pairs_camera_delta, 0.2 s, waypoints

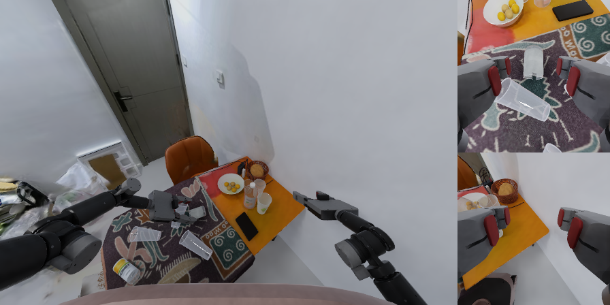R 418 226 838, 2 -2 100, 100 1 -2, 106. L -223 346 926, 53 39 75, 33 73 -60, 106. Base. Camera 981, 0 -73 -68

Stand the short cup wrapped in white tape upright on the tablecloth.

R: position x=+1 y=+0 z=-1 rotation rx=-0.1 ry=+0.1 rz=+0.1 | L: position x=+1 y=+2 z=+6 rotation rx=+0.2 ry=+0.1 rz=+0.2 | base forward=+0 left=+0 turn_left=+0.0
